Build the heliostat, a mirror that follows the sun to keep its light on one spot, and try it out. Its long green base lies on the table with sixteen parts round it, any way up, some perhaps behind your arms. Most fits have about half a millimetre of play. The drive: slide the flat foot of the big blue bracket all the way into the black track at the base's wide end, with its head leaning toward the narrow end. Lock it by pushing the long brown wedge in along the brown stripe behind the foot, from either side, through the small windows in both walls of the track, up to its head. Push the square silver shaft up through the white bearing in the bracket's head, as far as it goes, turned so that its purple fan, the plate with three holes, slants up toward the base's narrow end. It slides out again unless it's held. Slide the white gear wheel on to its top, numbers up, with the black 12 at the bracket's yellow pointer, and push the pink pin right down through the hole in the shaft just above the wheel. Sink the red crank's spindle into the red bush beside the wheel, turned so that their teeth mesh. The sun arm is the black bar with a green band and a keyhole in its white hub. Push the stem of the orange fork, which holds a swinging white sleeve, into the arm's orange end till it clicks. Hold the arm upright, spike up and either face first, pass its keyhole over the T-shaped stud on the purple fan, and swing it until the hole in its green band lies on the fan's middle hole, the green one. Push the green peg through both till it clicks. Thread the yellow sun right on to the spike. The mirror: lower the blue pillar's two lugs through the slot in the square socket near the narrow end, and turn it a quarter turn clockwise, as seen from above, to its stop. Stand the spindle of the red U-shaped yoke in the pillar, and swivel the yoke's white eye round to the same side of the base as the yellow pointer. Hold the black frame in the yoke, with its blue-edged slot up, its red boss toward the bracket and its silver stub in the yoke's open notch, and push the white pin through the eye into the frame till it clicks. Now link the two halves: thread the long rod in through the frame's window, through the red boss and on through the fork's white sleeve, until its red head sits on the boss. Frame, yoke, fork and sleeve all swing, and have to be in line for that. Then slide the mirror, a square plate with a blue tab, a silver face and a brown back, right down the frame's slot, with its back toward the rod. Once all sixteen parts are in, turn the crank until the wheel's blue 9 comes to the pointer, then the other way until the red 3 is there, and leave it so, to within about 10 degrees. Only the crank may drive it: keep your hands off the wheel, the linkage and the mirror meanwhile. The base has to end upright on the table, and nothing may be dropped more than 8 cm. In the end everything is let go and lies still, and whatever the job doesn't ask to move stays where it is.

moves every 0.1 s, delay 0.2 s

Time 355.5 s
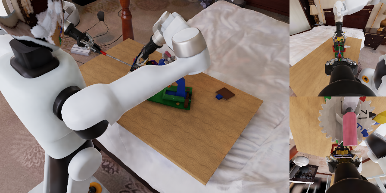C544 R485681493441580512479500402088e535598396 L447668502578561484479501402014e308621471

L506504498
L506505498
L506505499
L506505499
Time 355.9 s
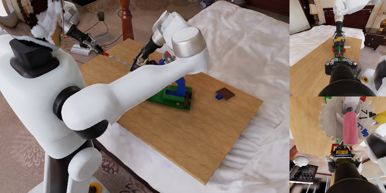C544 R485681493442580512479500402088e535597396 L450669501577561484479501402014e310621474

L506504499e503495504
L506504499e503495505
L506504499
L506504499
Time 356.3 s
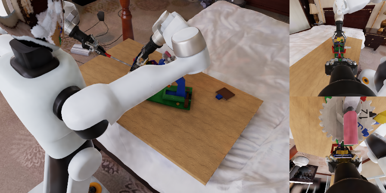C544 R485681493442580512479500402088e535597396 L453670501577561484479500402014e311621476

L506504498
L506504499
L506504499
L506504499
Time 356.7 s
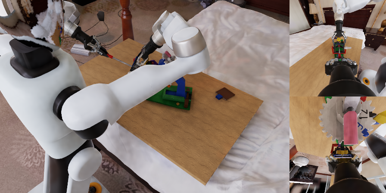C544 R485681493442580512479500402088e535597396 L456671500577561484479501402014e313621478

L506504499
Re498495501 L507504499
Re498495501 L507504499
L506504499
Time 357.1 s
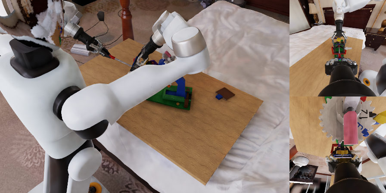C544 R485681493442580512479500402088e535597396 L458672499577561484479500402014e314621481

L506504499
L506504499
L506504499
L506505499
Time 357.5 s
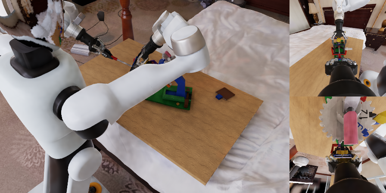C544 R485681493442580512479500402088e534596397 L461673499577561484479500402014e316622483

L507505499
L506504499
L506504499
L506504499
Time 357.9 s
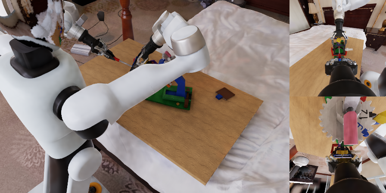C544 R485681493442580512479500402088e534596397 L464674498577561484479501402014e318622485

L506504499
L506504499
L506505499
L506505499
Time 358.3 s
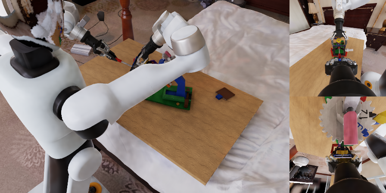C544 R485681493442580512479500402088e534596397 L466675498577561484479501402014e319623487

L506504500
L506504500
L506505499
L506505499
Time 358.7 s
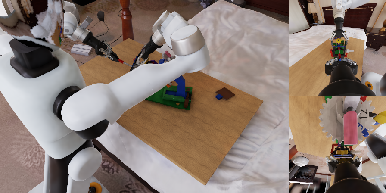C544 R485681493442580512479500402088e534596397 L469676497577561484479501402014e322624490

L506504500
L506504500
L506505500
L506505499
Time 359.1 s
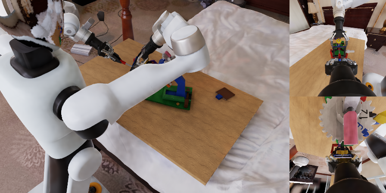C544 R485681493442580512479500402088e534596397 L472677496577561484479501402014e324625492

L506505499
L506504500
L506504500
L506505500
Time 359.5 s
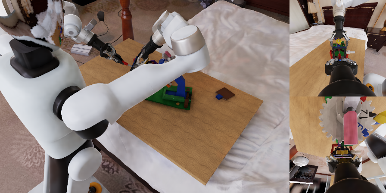C544 R485681493442580512479500402088e534596397 L474679496577561484479501402014e326625494

L506505499
L506504499
L506504500
L507505500
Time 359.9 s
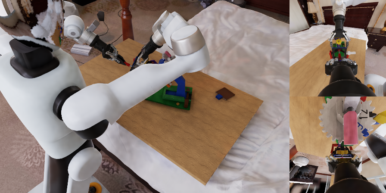C544 R485681493442580512479500402088e534596397 L477680495577561484479501402014e328626496

L507505499
L506504499
L506504500
L506504500
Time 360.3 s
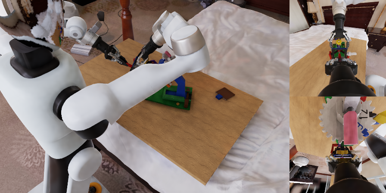C544 R485681493442580512479500402088e534596397 L480681495577561484479501402014e331627498

L506504499
L506505499
L507505499
L507504500
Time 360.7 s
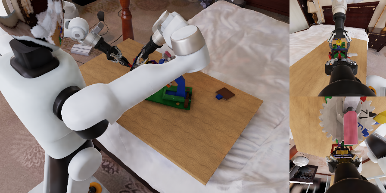C544 R485681493442580512479500402088e534596397 L482682494577561484479501402014e333628499

L506504500
L506504500
L506504499
L507505499
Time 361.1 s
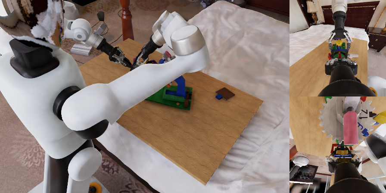C544 R485681493442580512479500402088e534596397 L485683494577561484479500402014e336629501

L507505499
L506504500
L506504500
L507504500
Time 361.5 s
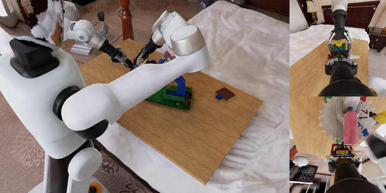C544 R485681493442580512479500402088e534596397 L488684493577561484479500402014e339630503

L507504499
L506504499
L506504499
R500500500 L500500500
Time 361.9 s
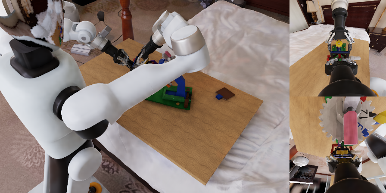C544 R485681493442580512479500402088e534596397 L490685493577561484479500402014e341631504

R500500500 L500500500
hold
hold
hold
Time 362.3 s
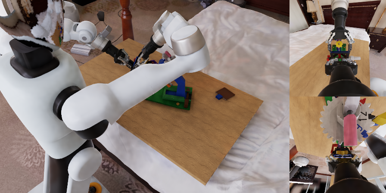C544 R485681493442580512479500402088e534596397 L491685493577561484479500402014e341631504

R500500500500500500514 L501501500500500500514
R500500500500500500514 L500500500500500500509
R500500500500500500512 L500500500500500500507
hold
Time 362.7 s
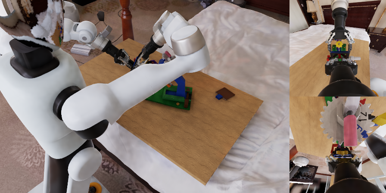C544 R485681493442580512479499402097e534596397 L491685492577561484479500402022e342631504

hold
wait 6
R506490499
R512481498
R511484501
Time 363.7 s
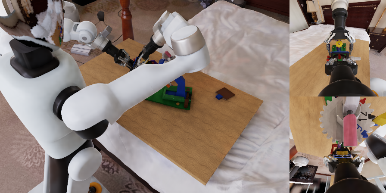C544 R486680492442580511480499402101e534596396 L491685492577561484479500402022e342631504

R504485502501502502500
R498484501500502504500
R498483501500501504500
R499487502
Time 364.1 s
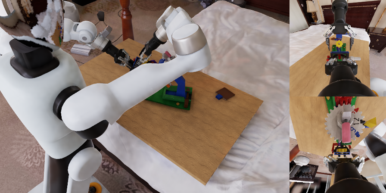C544 R488673493440579513478499402101e535594395 L491685492577561484479500402022e342631505

R500489502501501502500 Le501493501
R499490502500502502500 Le501492501
R500492501
R499493501500501502500
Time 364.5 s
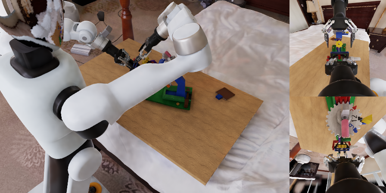C544 R487669493437577514477499403101e535593394 L491685492577561484479500402022e342630505

R499492501
R500494500e497492499
R500496500e497493500
hold
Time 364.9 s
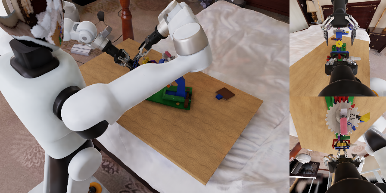C544 R487665493436575514476498403101e535593393 L491685492577561484479500402022e342629505

hold
hold
hold
R493488503500503507460 L495497501
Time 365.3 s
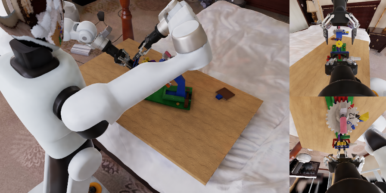C544 R487665493436575514476498403101e535591393 L491685492577561484479500402022e341629505

R485475506501505512460 L491493502
R486473506501504512460 L490492501
R485472506501505513469 L486487501
R484470506501506515480 L480483502
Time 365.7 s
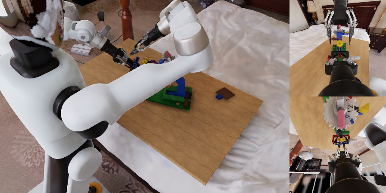C544 R482657495428567518472496404060e536593392 L488683494577561484480500402022e338628503

R489477504501504511490 L483485503
R489474506500505512500 L479483503
R487466509500507516500 L471477504
R490464509500508518500 L481483505
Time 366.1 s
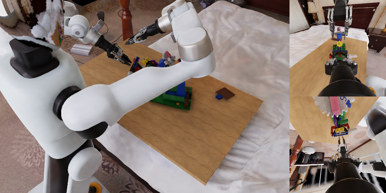C544 R477648497419554524466491406040e538595389 L481678495577561484479500402022e332626499

R492465508499508518500 L495494501
R496480504499505510500 L500500497
R498479505499505510500 L500501498
R498469509499507515500
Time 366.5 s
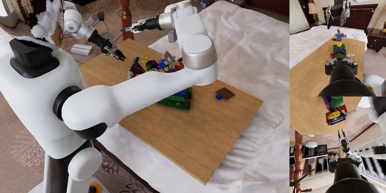C544 R474633501412534534459482411040e540600385 L475673496578561484480500402022e327624494

R502467510499508518500
R504469510498508518500
R508471510497509517500
R510471510498509517500e507520489
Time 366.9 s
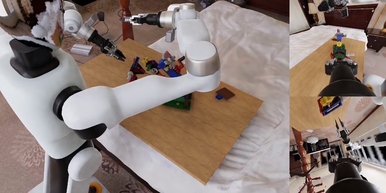C544 R474620506411513544455469416040e542604382 L475673496577561484480500402022e327624494

R513474509497509517500e506521489
R515477509497508517500
R518479508497508517500
R521481509496509517500
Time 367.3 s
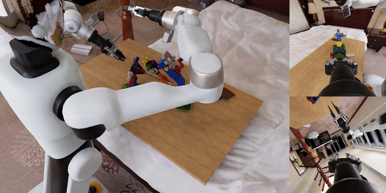C544 R480609511417493555453454424040e545611378 L475673496577561484479500402022e327625494

R523484508495509517500
R524486508496508517500
R526490507496508516500
R528493507495509516500
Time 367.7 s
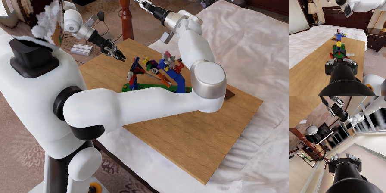C544 R489601515429478566458438434040e546616374 L475673496577561484479500402022e327625494

R529494506495509517500e502518487
R529497505495508517500e502519488
R531500504495508517500
R532502503494508517500
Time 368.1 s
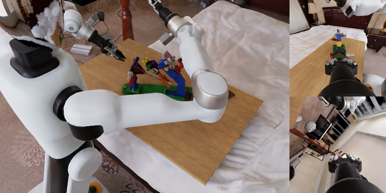C544 R502599518445468577467424444040e547622369 L475673496577561484479500402022e327625494

R531503502495507517500
R530503501496506517500
R529502500497506518500
R529500498499506519500e499519492
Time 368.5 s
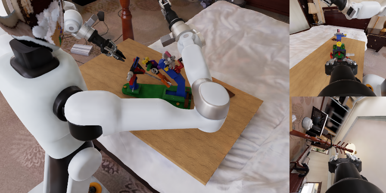C544 R515600520462462585482414453040e547627365 L475673496577561484479500402022e327625494

R527501497500505519500e498521493
R528502496500505519500
R529502495501506519500
R529503494501506518500
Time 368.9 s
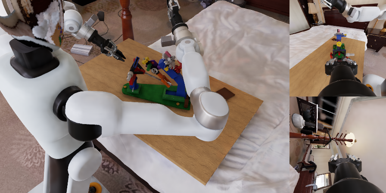C544 R528600519481455587503411455040e547634362 L475673496577561484479500402022e327625494

R529507493501505518500
R531508492501505519500
R531513492501506519500
R531515491501506518500e495522494
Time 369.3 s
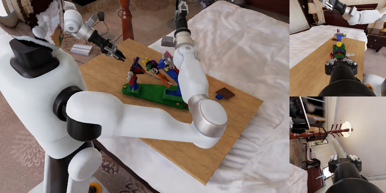C544 R541603517502452587524415453040e546640359 L475673496577561484479500402022e327625494

R530518490500506518500e494523493
R530520490500506518500
R518513493501504511500
R518515492501504510500
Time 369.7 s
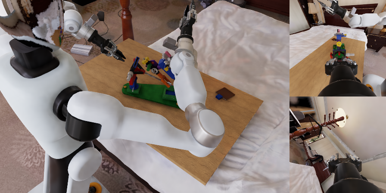C544 R553610513522454586541424449040e544647357 L475673496577561484479500402022e327625494

R523519490500505514500
R519518492500504512500
R518518491501504511500
R522523489500505513500
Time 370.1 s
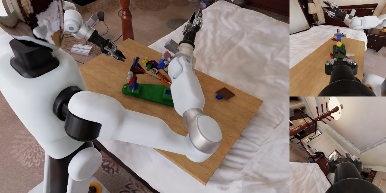C544 R561617510534458584549432446040e542651355 L475673496577561484479500402022e327625494

R518523491499504511500
R517522490500504511500e493516495
R520526488500505513500e492518495
R518527489500505513500 Le500495500
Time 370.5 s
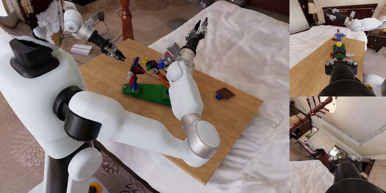C544 R569626506546465582557441443040e541655353 L475673496577561484479500402022e327624494

R515526489500505511500 Le500495500
R514529488500505512500
R515532487499505512500
R508518492500503507500
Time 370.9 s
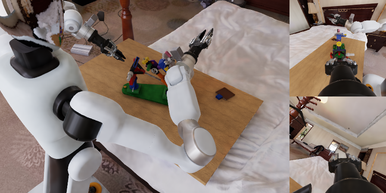C544 R576638501557475578562451439040e538660351 L475673496577561484479500402022e327624494

R507518492500503507500
R510526489500504510500
R512533487499504511500e490517494
R508522492499503507500e492513496
